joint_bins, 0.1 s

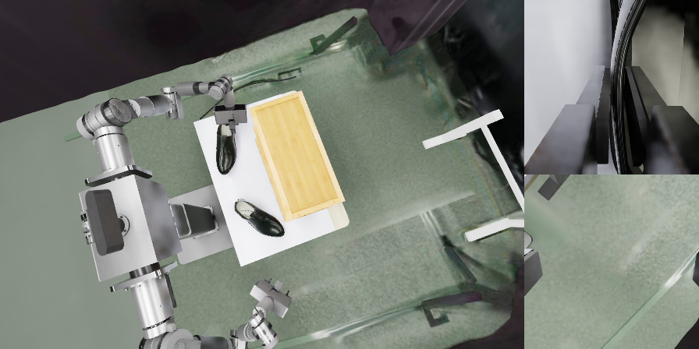R joints 128 -59 -89 -120 42 133 -22, 384 -418 151, 33 0 -94, 62 -75 22, 80. L joints -111 -66 113 -110 -59 109 62, 416 348 70, -12 -40 -91, -97 26 1, 7. Camera 403 -119 1358, 6 16 -99, 95 -33 1

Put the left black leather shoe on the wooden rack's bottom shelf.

128 128 128 128 128 128 128 254 126 128 128 126 126 130 125 0
